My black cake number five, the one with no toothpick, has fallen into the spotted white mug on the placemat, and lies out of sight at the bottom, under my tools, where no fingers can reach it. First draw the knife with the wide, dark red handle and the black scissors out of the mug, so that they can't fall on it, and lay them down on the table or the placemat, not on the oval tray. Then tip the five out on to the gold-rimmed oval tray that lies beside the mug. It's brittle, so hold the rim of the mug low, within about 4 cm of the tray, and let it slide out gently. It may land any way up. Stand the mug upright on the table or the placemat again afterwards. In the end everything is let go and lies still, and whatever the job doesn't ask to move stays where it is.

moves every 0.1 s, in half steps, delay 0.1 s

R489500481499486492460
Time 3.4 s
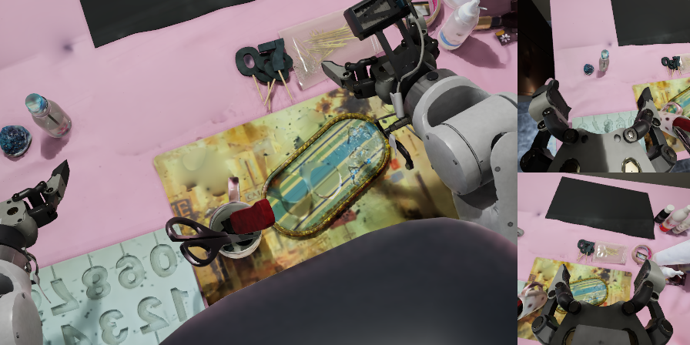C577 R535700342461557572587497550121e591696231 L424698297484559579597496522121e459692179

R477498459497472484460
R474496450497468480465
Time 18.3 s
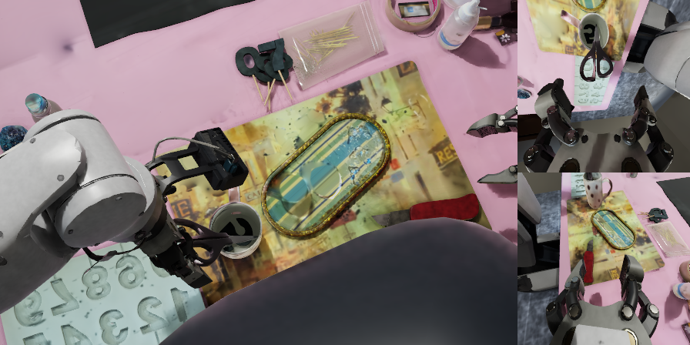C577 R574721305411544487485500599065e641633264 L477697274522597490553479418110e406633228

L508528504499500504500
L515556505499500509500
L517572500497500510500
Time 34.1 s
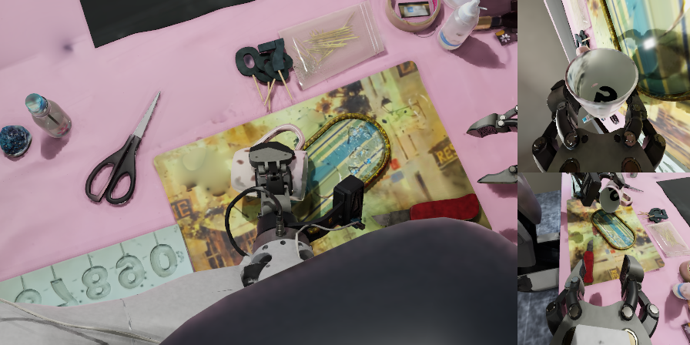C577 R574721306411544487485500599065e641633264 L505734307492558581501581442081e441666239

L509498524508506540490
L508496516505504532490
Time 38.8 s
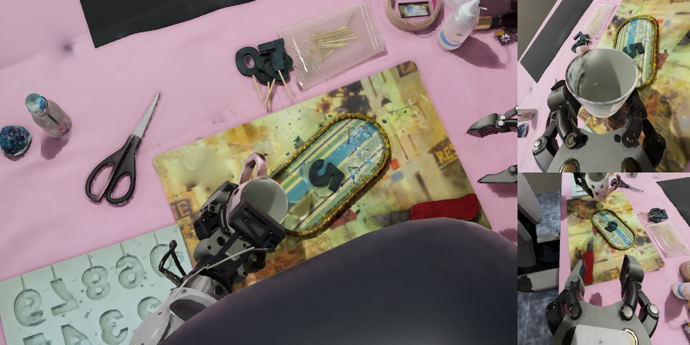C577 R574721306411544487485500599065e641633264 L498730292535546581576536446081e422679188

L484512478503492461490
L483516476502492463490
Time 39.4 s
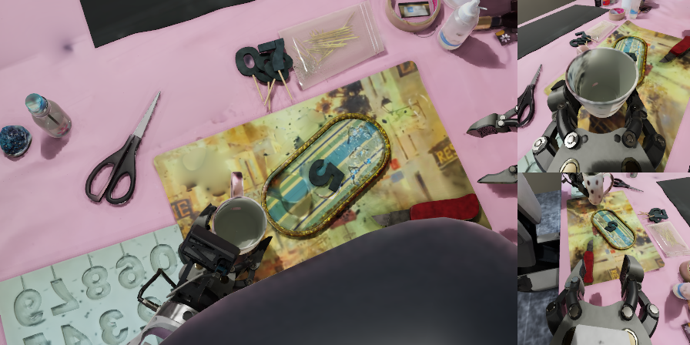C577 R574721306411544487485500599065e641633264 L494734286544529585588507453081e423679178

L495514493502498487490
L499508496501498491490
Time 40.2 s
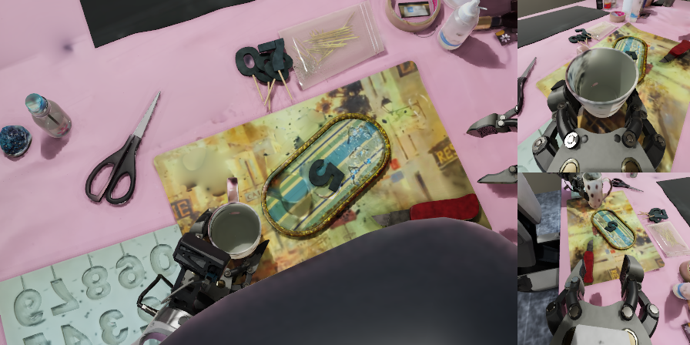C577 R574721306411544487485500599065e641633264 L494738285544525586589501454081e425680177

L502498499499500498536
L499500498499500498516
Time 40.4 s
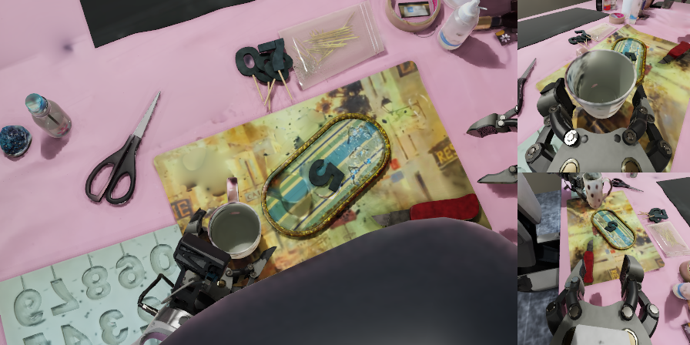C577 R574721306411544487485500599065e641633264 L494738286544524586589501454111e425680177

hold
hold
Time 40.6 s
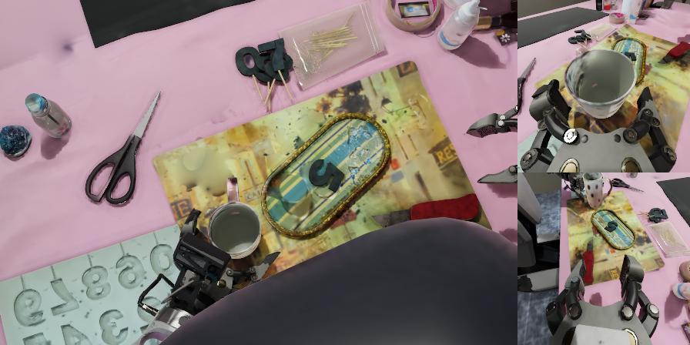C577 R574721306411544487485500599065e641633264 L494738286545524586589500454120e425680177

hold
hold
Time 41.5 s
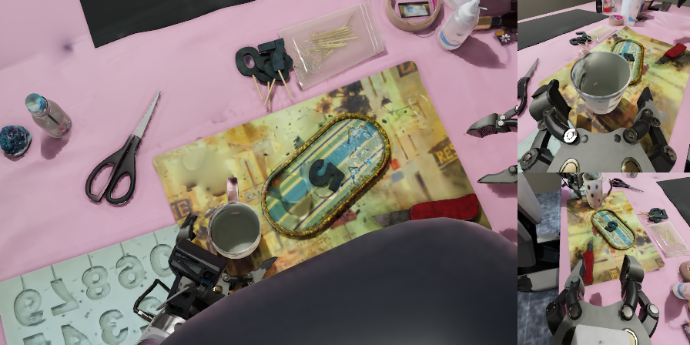C577 R574721306411544487485500599065e641633264 L492734281545524586589500454120e422677174

L459430419
L476456451
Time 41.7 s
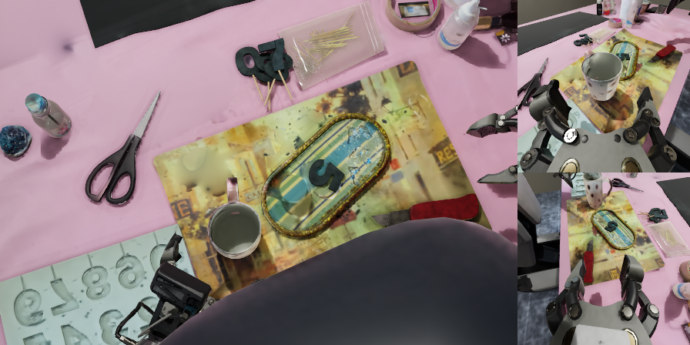C577 R574721306411544487485500599065e641633264 L487727273545524586589500454120e416670168

L492486484
hold
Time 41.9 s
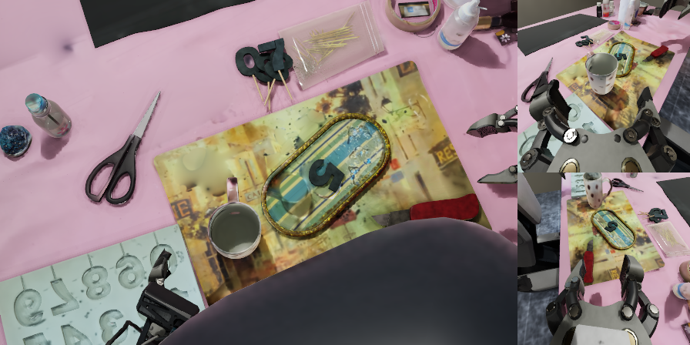C577 R574721306411544487485500599065e641633264 L486724269545524586589500454120e413665165

hold
hold
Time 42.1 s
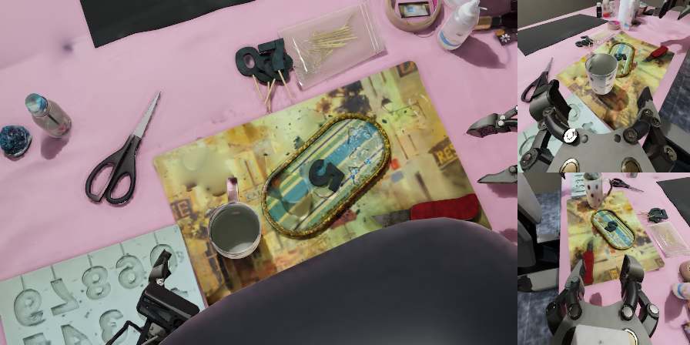C577 R574721306411544487485500599065e641633264 L486724269545524586589500454120e413665165

hold
hold
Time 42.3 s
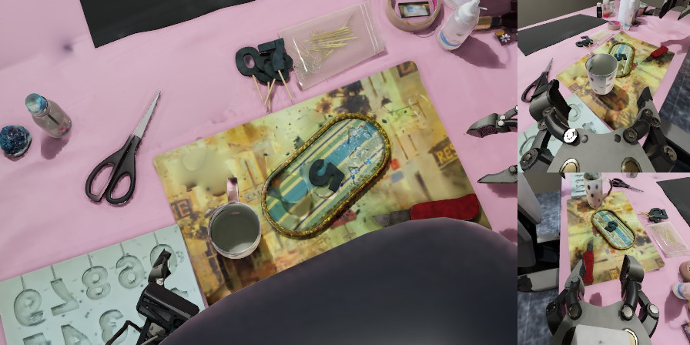C577 R574721306411544487485500599065e641633264 L485724269545524586589500454120e413665165

hold
hold
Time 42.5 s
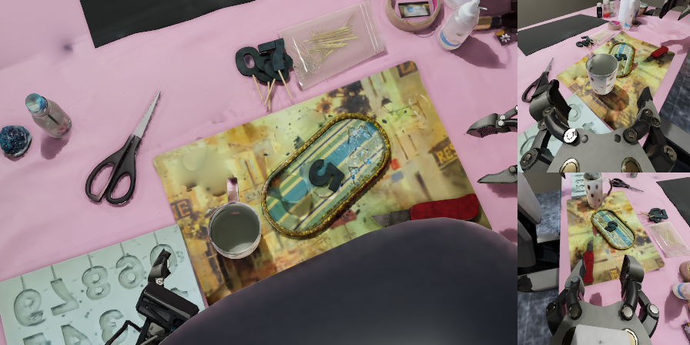C577 R574721306411544487485500599065e641633264 L485724269545524586589500454120e413665165

hold
hold
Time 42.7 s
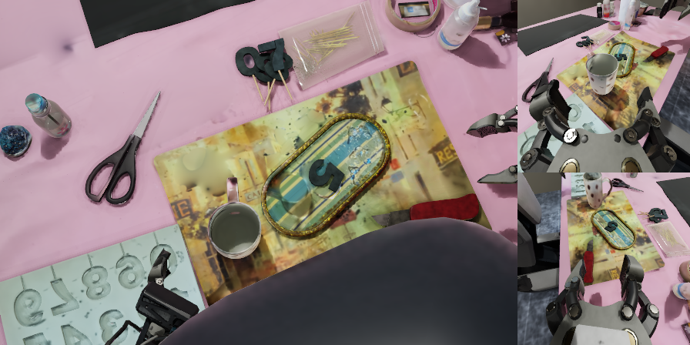C577 R574721306411544487485500599065e641633264 L485724269545524586589500454120e413665165

hold
hold
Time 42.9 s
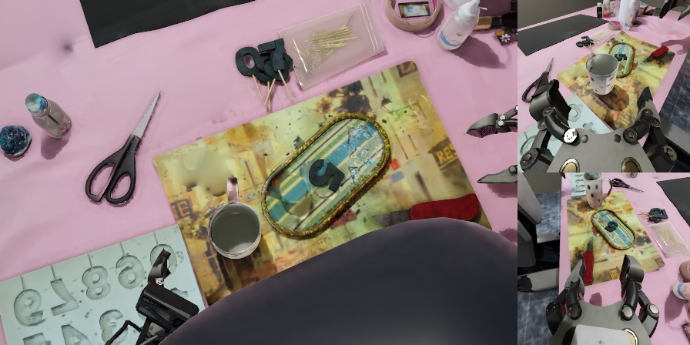C577 R574721306411544487485500599065e641633264 L485724269545524586589500454120e413665165

hold
hold
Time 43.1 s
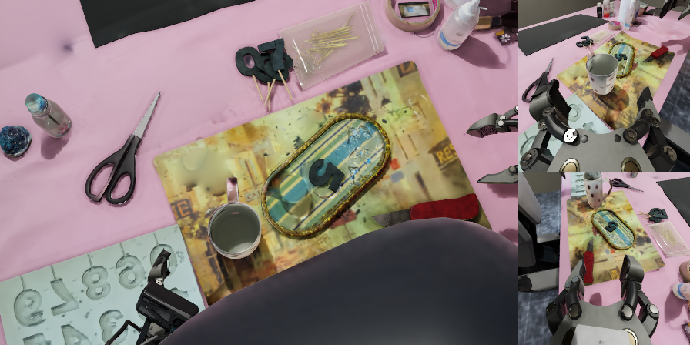C577 R574721306411544487485500599065e641633264 L485724269545524586589500454120e413665165

done
